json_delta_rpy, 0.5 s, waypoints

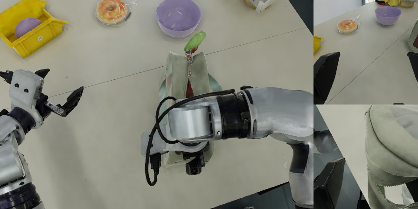R 228 -52 113, -15 -8 -99, 96 -24 -13, 65. L 444 167 173, 68 -68 -28, -71 -70 -5, 82. Camera 99 62 695, 41 -12 -90, -29 -96 0

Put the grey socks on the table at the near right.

{"right": {"position": {"x": 0.6, "y": 1.0, "z": 11.9}, "rotation": {"roll": 0.3, "pitch": 0.2, "yaw": 0.1}, "grip": 0.80}}
